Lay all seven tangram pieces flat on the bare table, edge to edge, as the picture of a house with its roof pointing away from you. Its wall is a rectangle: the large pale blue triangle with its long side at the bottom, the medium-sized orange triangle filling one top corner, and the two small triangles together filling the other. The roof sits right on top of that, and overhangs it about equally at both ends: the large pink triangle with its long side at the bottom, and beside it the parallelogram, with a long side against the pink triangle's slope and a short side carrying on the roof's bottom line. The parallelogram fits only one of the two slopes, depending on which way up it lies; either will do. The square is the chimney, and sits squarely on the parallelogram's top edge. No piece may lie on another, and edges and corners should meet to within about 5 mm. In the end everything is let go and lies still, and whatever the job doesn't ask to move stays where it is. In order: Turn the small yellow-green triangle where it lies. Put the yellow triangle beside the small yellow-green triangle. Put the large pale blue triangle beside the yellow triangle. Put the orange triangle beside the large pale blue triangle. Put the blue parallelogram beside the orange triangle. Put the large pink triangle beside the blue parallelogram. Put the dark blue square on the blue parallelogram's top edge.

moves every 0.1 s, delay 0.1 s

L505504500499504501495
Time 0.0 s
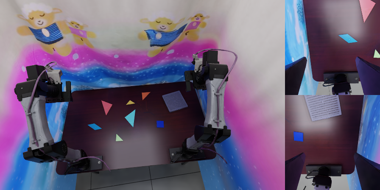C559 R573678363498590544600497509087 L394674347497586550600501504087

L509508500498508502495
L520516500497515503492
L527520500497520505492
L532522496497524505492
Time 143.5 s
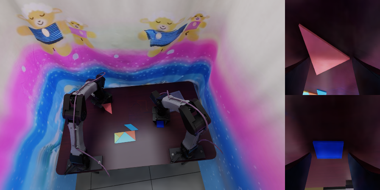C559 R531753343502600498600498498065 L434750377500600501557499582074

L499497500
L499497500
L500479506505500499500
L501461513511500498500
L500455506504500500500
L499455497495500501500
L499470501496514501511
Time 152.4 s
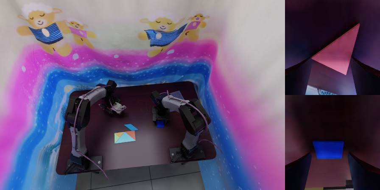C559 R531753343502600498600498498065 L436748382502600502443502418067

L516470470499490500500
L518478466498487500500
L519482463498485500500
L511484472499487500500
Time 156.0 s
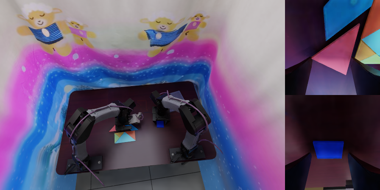C559 R531753343502600498600498498065 L457749341501600498510498401067

L501501501
L503502502
L504503503
L505502504502500499500
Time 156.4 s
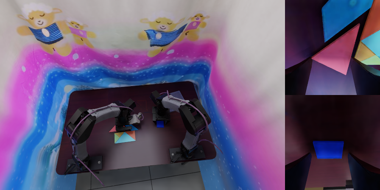C559 R531753343502600498600498498065 L457750340500600497510497401067

L504499505
L504498505
L503498503
L502498503
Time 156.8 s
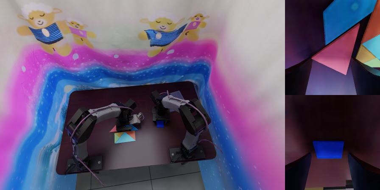C559 R531753343502600498600498498065 L457750341500600499511498401067

L502498503
L502498503
L502498503
L502498503
L502498503
L502498503
L502498502
L502498502
L502498502
L502498502
L502498502
L501498502
L502498502
L502498502
L502498502
L502498502
L502498502
L502498502
L502498502
L502498502
L502498502
L501498502
L501498502
L500499501
hold
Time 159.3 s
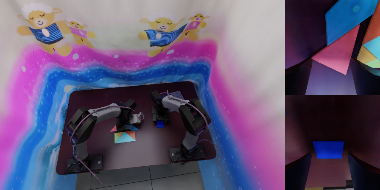C559 R531753343502600498600498498065 L458750341501600499511499401067

hold
hold
L500499500501500500514
L500500500501500500507
hold
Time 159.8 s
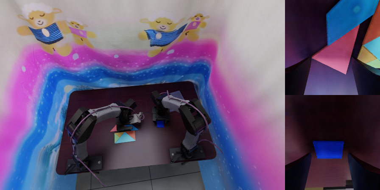C559 R531753343502600498600498498065 L458750342501600500511499401074

L498499499
L498499499
L498499499
L498499499
L503485504504500497500
L508471510508500493500
L500466508506496495500
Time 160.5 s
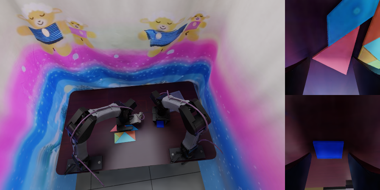C559 R531753343502600498600498498065 L459749342502600501510500401074

L491467505502492499500
L477476507498486502495
L468482513497479503495
L464485520498475502492
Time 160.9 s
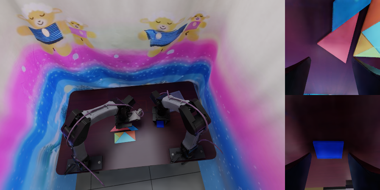C559 R531753343502600498600498498065 L457741343503600502516501401071

L466487521499474501492
L474496515499474500492
L481503509499474500492
L492513501498474501492
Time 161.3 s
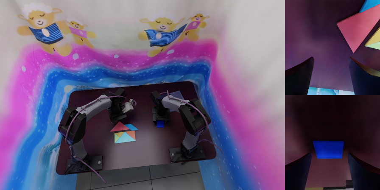C559 R531753343502600498600498498065 L447738349502600502540500409059

L498520497498475501492
L499520495497479501492
L498520490496481502492
L497519489496482502492
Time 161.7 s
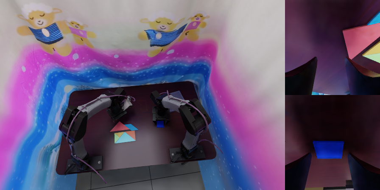C559 R531753343502600498600498498065 L448741349503600503558501419048

L497519489496483502492
L496517489496485502492
L496516490496486502492
L497516490496487502492
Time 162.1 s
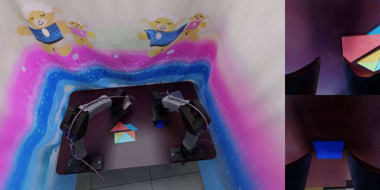C559 R531753343502600498600498498065 L449744348503600504569500428036

L497516490496489502492
L496515490496492503492
L495514490496495503492
L495512491496497503492
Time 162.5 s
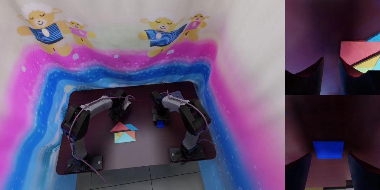C559 R531753343502600498600498498065 L450746348503600504575500434024

L494510491496498502492
L494509491497498502492
L495509491497498502493
L495508492497498502494
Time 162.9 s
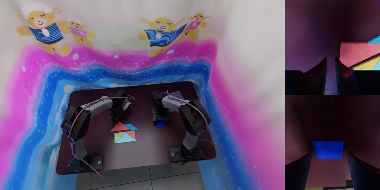C559 R531753343502600498600498498065 L450747347503600503576500435012

L495507493497499502500
L495507493497499502500
L495507492497499502500
L495507493497499502500
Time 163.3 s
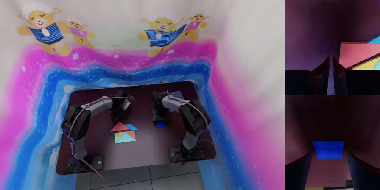C559 R531753343502600498600498498065 L450747347503600503576500436006

L495507493497499502500
L495507493497499502500
L495507493497499502500
L495507493497499502500
L495507493497499502500
L496505495498499502500
L498502497
hold
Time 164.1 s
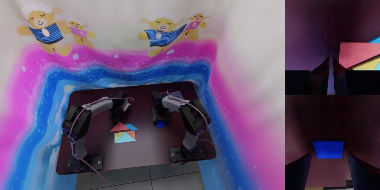C559 R531753343502600498600498498065 L449749346502600501577499436006

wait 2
R500502501 L500503499
R499505501 L500505499
R499506502500500500495 L501506499
R500506500500500500495 L501504500
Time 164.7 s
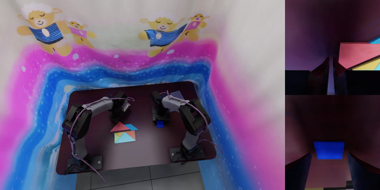C559 R530753343502600499600498498064 L448749345501600500577499436006

R501506498499500499495 L501502500
R502506497
R502506496
R502506496
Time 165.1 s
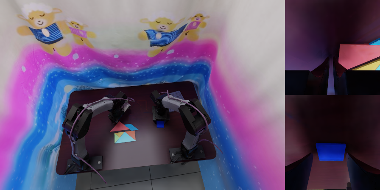C559 R530753344501600500600499498059 L449750345501600500577499436006

R503506496
R503506497
R502506497
R502506497
R502506496
R502506496
R503506497
R503506496
R502506496
R503506497 L500500500500500500535
R503506497 L500500500500500500535
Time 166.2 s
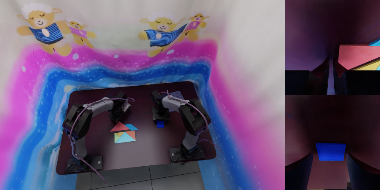C559 R530753344501600500600499498059 L449750345501600501577499436013

R503506496 L500500500500500500519
R502506496
R502506496
R503506497
